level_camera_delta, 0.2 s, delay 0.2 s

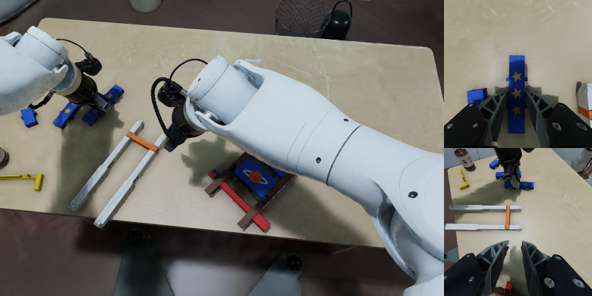R -98 622 324, -44 87 24, 51 2 86, 21. L -320 730 456, 14 97 21, 83 0 -55, 27. Camera 745, 0 91 41, 100 0 0

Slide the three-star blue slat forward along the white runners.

R500500500500500500501 L505464489500514500473
